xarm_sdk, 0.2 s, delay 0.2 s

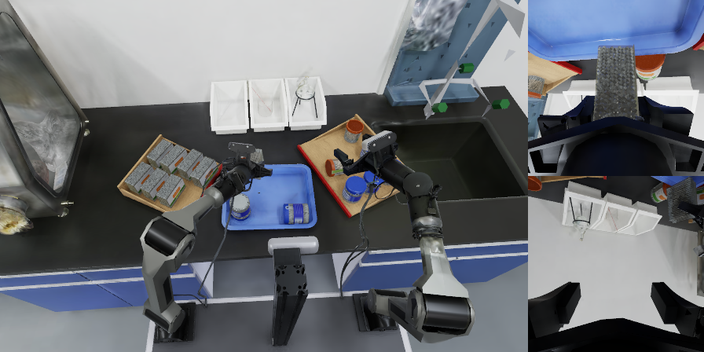R 363 -229 348, 84 43 -32, -46 89 -1, 84. L 460 50 154, 75 -27 -61, 28 96 -8, 45. Camera -174 33 1032, 55 -2 -83, -5 -100 -1
right.set_servo_cartesian([362.7, -228.8, 347.8, -177.4, 71.3, -150.2])
right.set_gripper_position(838)
left.set_servo_cartesian([460.2, 50.1, 154.2, -172.1, 52.2, 170.1])
left.set_gripper_position(456)

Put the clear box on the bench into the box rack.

right.set_servo_cartesian([362.7, -228.8, 347.8, -177.4, 71.2, -150.1])
right.set_gripper_position(850)
left.set_servo_cartesian([471.8, 71.8, 191.6, -157.2, 52.7, 189.5])
left.set_gripper_position(283)
